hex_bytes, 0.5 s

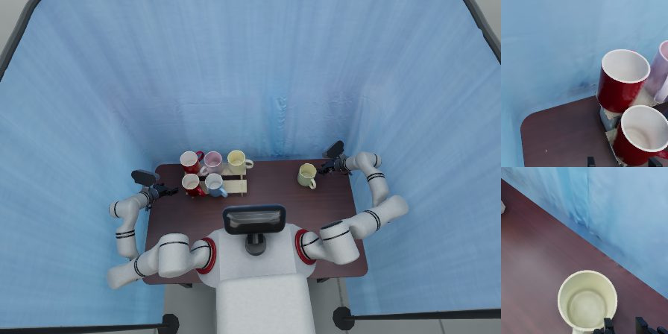R 326 1257 648, -34 87 36, 71 -1 70, 29. L -370 1186 520, 19 79 58, 95 -1 -30, 62. Camera 1387, -1 89 46, 100 1 0

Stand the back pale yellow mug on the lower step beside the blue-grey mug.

9397E89CE7FC7F7806874800800800800800800002
